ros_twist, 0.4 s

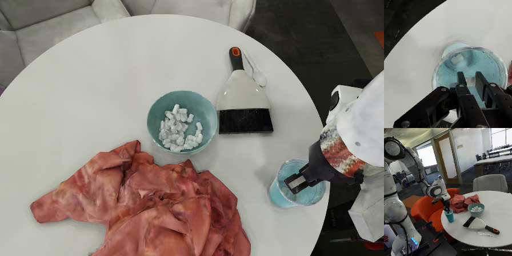R 395 20 116, 1 2 -100, 85 53 1, 19. Camera 599 162 606, 3 -45 -89, -100 -7 0

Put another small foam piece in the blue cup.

twist: {linear: {x: 0.000, y: -0.001, z: -0.015}, angular: {x: -0.02, y: 0.00, z: 0.01}}
gripper: {position: 0.034}
